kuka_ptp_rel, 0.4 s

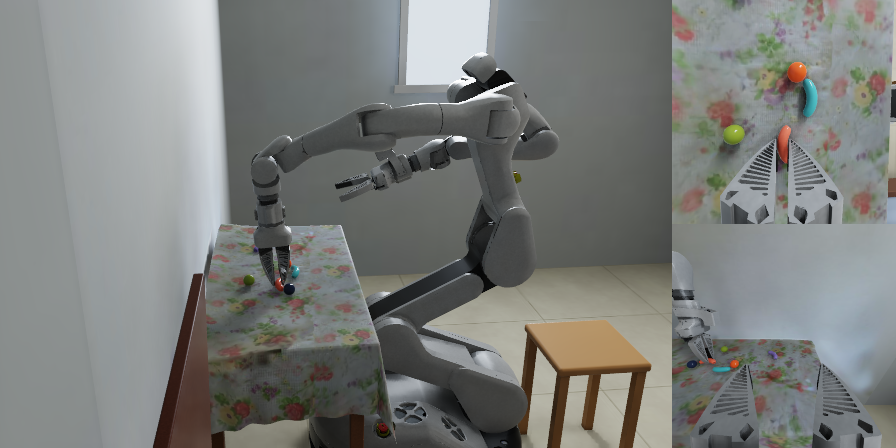R joints -143 4 9 -166 4 -23 7, 358 -258 172, 93 0 -36, 1 -100 1, 119. L joints -24 11 121 -57 -42 35 -64, 570 76 23, -8 -4 -100, -100 1 7, 19. Camera 573 1787 811, -9 -93 -34, -100 10 0

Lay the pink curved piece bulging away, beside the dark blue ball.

L: PTP_REL {A1 -0.04, A2 0.05, A3 0.00, A4 -0.10, A5 -0.01, A6 0.02, A7 0.02}
L: GRIP(48.4)
